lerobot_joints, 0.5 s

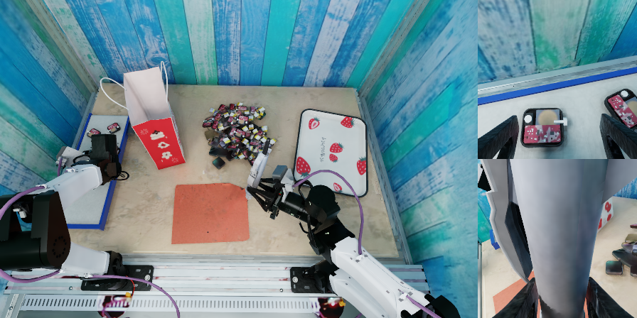R joints 27 51 13 30 -34 9, 222 -87 192, 48 87 -10, 84 -49 -22, 32. L joints 5 90 45 -15 -54 -58, 307 468 89, 21 83 -52, 97 -23 4, 62. Camera -45 -38 839, 47 -1 -88, 1 -100 2
{"right_j1.pos": 26.8, "right_j2.pos": 50.7, "right_j3.pos": 13.3, "right_j4.pos": 30.4, "right_j5.pos": -34.4, "right_j6.pos": 8.8, "right_grip.pos": 35, "left_j1.pos": 4.9, "left_j2.pos": 90.0, "left_j3.pos": 44.5, "left_j4.pos": -15.1, "left_j5.pos": -53.7, "left_j6.pos": -58.0, "left_grip.pos": 68}

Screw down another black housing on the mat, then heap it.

{"right_j1.pos": 26.8, "right_j2.pos": 50.7, "right_j3.pos": 13.3, "right_j4.pos": 30.4, "right_j5.pos": -34.4, "right_j6.pos": 8.8, "right_grip.pos": 0, "left_j1.pos": 5.0, "left_j2.pos": 89.8, "left_j3.pos": 42.8, "left_j4.pos": -16.7, "left_j5.pos": -55.8, "left_j6.pos": -58.2, "left_grip.pos": 69}
